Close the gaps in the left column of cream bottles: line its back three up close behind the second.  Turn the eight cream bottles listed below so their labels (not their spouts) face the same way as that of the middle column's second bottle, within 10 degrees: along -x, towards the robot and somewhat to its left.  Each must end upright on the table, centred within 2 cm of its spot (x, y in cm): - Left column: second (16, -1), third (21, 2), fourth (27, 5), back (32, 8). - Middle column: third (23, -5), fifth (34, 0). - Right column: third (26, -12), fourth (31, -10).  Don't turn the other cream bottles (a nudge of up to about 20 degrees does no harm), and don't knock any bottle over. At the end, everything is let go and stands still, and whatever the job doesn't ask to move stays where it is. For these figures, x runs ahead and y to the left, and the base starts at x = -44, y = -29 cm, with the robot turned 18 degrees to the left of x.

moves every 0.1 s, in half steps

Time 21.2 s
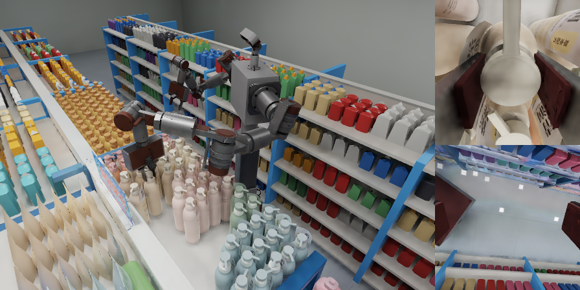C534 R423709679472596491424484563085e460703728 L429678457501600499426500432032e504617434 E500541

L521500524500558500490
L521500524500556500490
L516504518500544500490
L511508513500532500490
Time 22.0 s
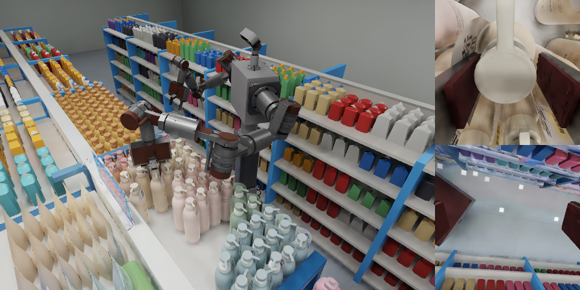C534 R423709679472596491424484563085e460703728 L434681462501600499405501469039e506619431 E500541

hold
hold
hold
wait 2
L500482500
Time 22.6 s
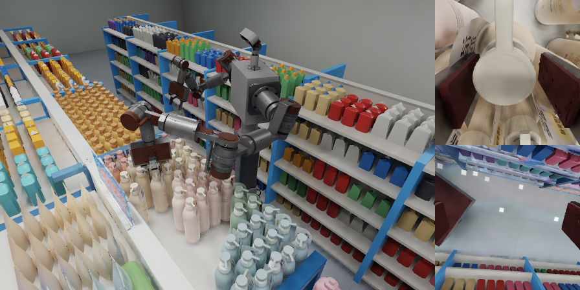C534 R423709679472596491424484563085e460703728 L434681462501600499405501468042e506619432 E500541

L500464502
L500448502
L500440500
L478448472501518502500
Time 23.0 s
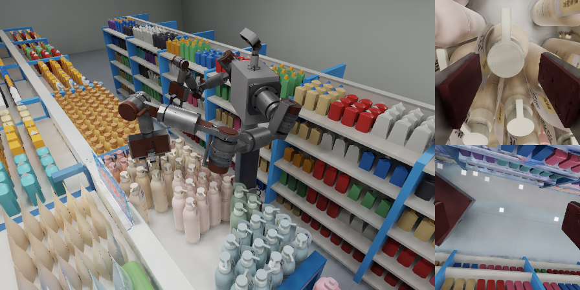C534 R423709679472596491424484563085e460703728 L433671461501600500404501472042e505614434 E500541

L457462447501536502500
L448480432500546500500
L445494427500552500500
L450500435500552502500
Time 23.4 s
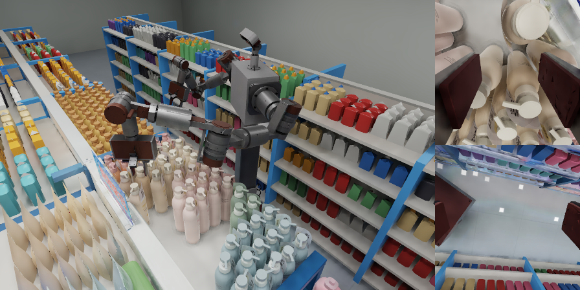C534 R423709679472596491424484563085e460703728 L424666449500600500400500504042e501612439 E500541

L456500444500554502500
L476516472500540500500
L493530496500526500500
L500520500500514500500
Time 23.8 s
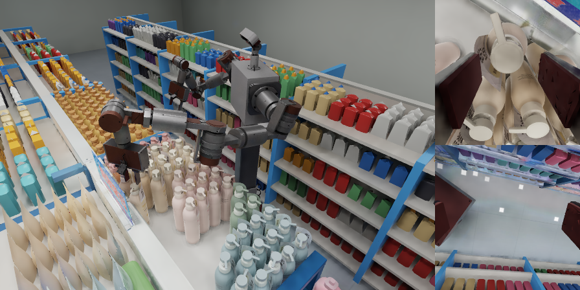C534 R423709679472596491424484563085e460703728 L418670442500600500406500535042e496614443 E500541

L500506498
hold
hold
L502516499
L502530499499500498500
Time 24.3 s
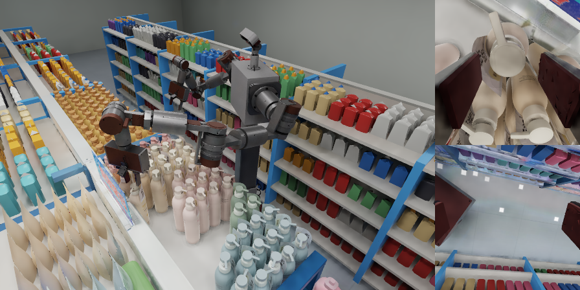C534 R423709679472596491424484563085e460703728 L418672441500600500407500536042e497616442 E500541

L502542499
L502546499
L502534499
L500518500
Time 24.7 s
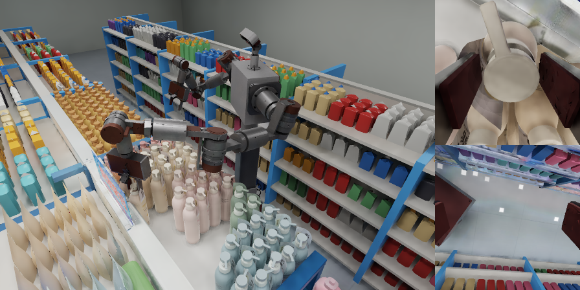C534 R423709679472596491424484563085e460703728 L418680441501600500407501536042e497619441 E500541

L500510500500500500480
L500506500500500500480
L500488500500500500490
L500472498500500500490
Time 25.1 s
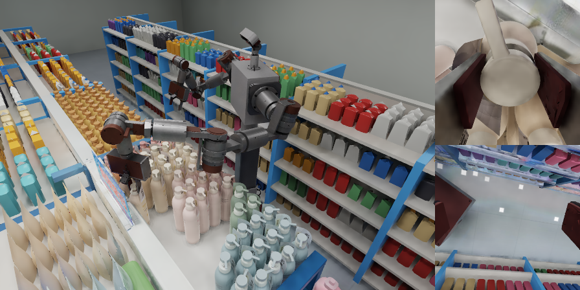C534 R423709679472596491424484563085e460703728 L418680441501600500407501536032e497619440 E500541

L500482500500500500490
L500494500
hold
hold
L503500507500496500490
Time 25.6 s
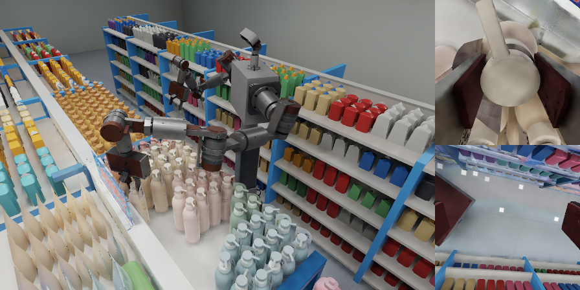C534 R423709679472596491424484563085e460703728 L418678441501600499407501536032e497618441 E500541

L505500514502494500490
L509500523502492500490
L514500528500488500490
L515498530500488500490
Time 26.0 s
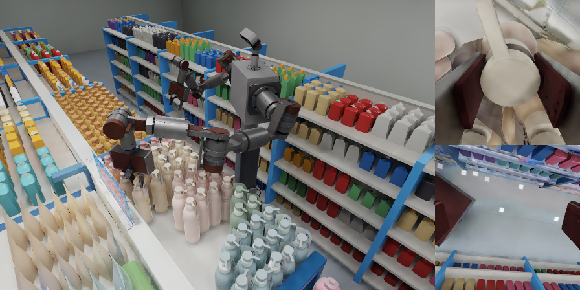C534 R423709679472596491424484563085e460703728 L420678446501600500404501529032e499618439 E500541

L513498530500488500490
L511504525500490500490
L508508518500492500490
L504512507
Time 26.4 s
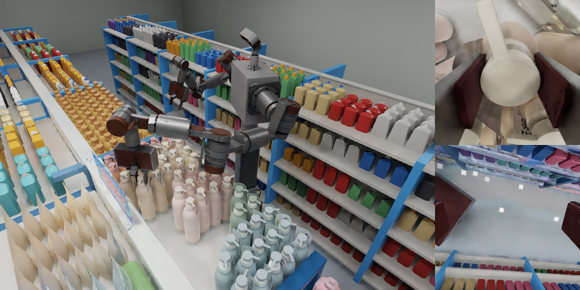C534 R423709679472596491424484563085e460703728 L423679451501600500402501521032e500619437 E500541

L502518500
L500514500500500500514
L500508500500500500510
hold
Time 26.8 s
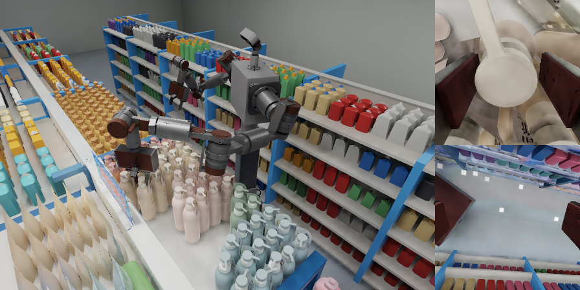C534 R423709679472596491424484563085e460703728 L423681452500600500402500521043e500620437 E500541

hold
hold
hold
L500480500
L500462500
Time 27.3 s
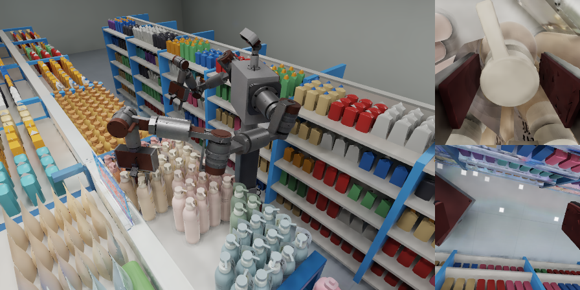C534 R423709679472596491424484563085e460703728 L423679451501600500402501521042e500619437 E500541

L500448500
L500440500
L493448521500464500500
L486462544500428500500
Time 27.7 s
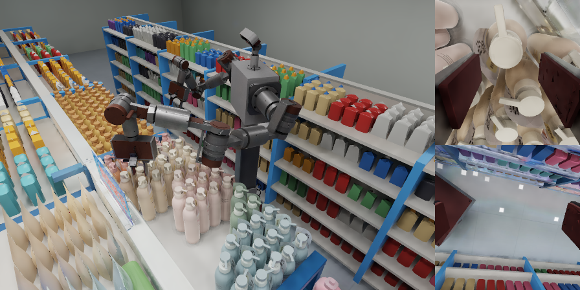C534 R423709679472596491424484563085e460703728 L423669453501600500400501508042e499613440 E500541

L481480555500408500500
L480494557500396500500
L482498549500396500500
L483500545500394500500
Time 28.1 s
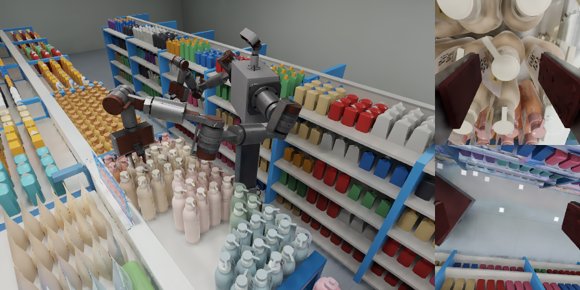C534 R422709679472596491424484563085e460703728 L418667465500600500431500428042e495611447 E500541

L492516525500420500500
L499530506500448500500
L500518500500474500500
L500506500
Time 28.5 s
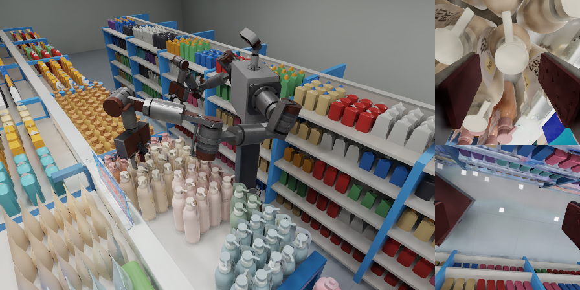C534 R423709679472596491424484563085e460703728 L417670468500600500459500409042e494612447 E500541

hold
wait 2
L500516498
L499532496499502498500
L501542496
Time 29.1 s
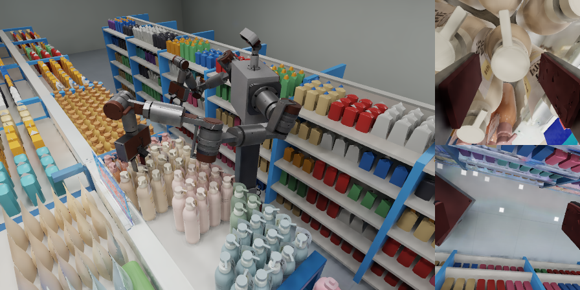C534 R423709679472596491424484563085e460703728 L417674467500600500459500409042e493614447 E500541

L500546500
L500534500
L500520500
L500510500500498500480
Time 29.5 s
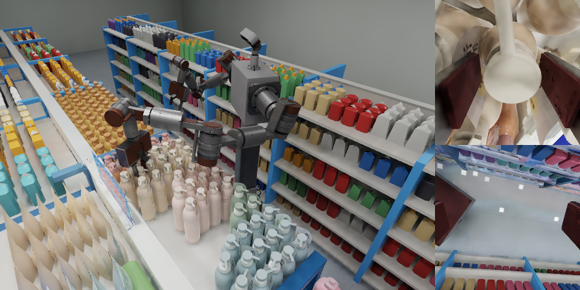C534 R423709679472596491424484563085e460703728 L417680467501600499458500409042e493617446 E500541

L500506500500498500480
L500488498500500500490
L500474500500500500490
L500482500500500500490
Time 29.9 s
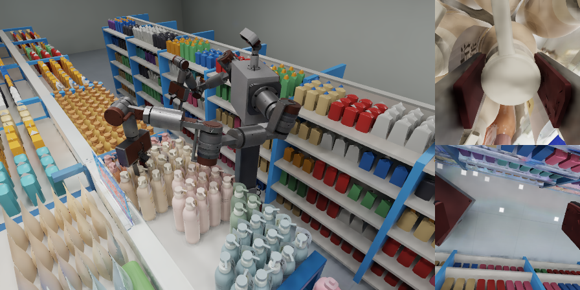C534 R423709679472596491424484563085e460703728 L417679467501600499459499409032e493616446 E500541

L500494502
hold
hold
L498498501500518500490
L495498503501538502490
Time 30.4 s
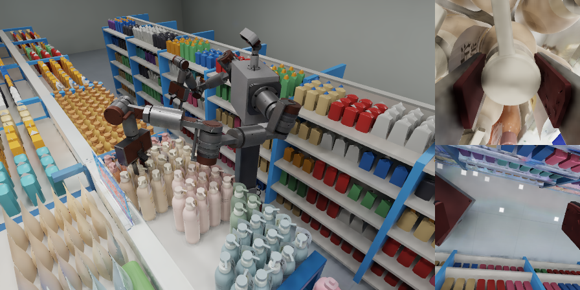C534 R423709679472596491424484563085e460703728 L417678467501600499454500411032e493616446 E500541

L491500504502560500490
L488500505500576500490
L490500508500580500490
L490500506500580500490
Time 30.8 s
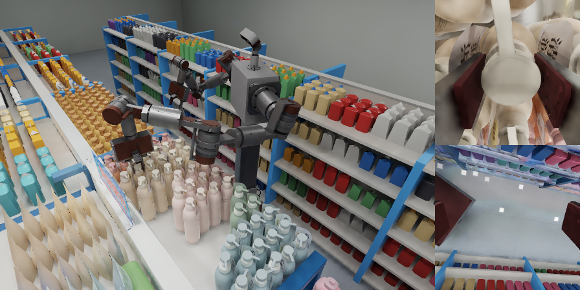C534 R423709679472596491424484563085e460703728 L415678468500600500411500455032e492617448 E500541

L492504506500562500490
L493508504500544500490
L498514501500522500490
L500520502
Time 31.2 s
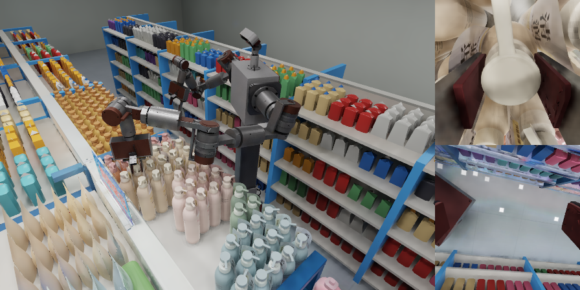C534 R423709679472596491424484563085e460703728 L414680469501600500402501481032e491618450 E500541

L500514502500500500514
L500506500500500500510
hold
hold
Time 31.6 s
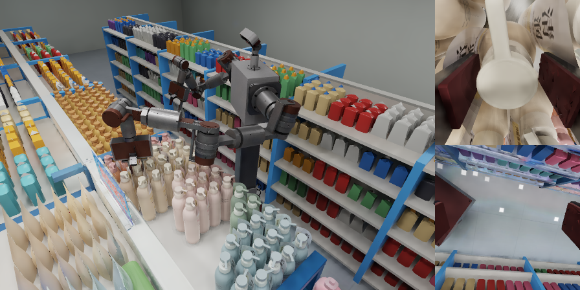C534 R423709679472596491424484563085e460703728 L414681469500600500402500481042e491618449 E500541

hold
hold
L500482498
L500464500
L500448500
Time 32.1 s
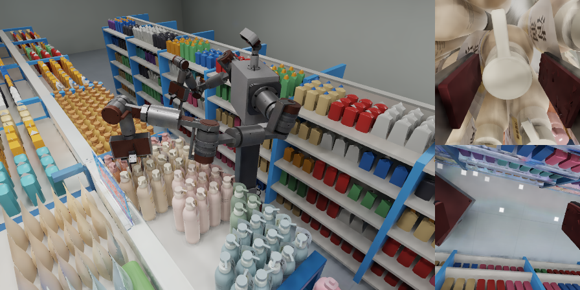C534 R423709679472596491424484563085e460703728 L414677469501600500402501480042e490616450 E500541

L500442500
L500448535500476500500
L502460568500450500500
L502478585498436501500
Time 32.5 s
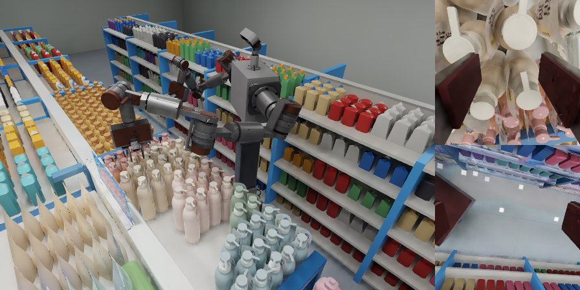C534 R422709679472596491424484563085e460703728 L414667477500600500411500454042e489611455 E500541

L502494587498428501500
L503500581500426500500
L503500575500426500500
L500514541500446500500
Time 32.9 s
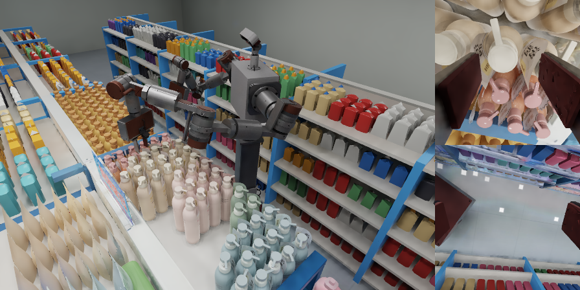C534 R422709679472596491424484563085e460703728 L415667492500600499446499416042e487609461 E500541

L500530508500464500500
L500520498500482500500
L500506500
hold
